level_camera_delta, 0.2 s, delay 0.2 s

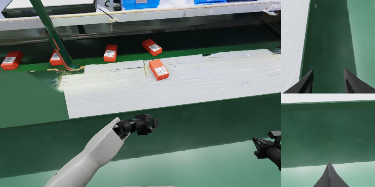R 572 707 208, -4 61 79, 100 -1 6, 0. L 63 708 297, 70 62 35, 13 37 -92, 45. Base. Head 0 55. Camera 826, 0 82 57, 100 0 0

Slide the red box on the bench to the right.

R500500500500500500500 L500500500500500500499 B519494505 E500501
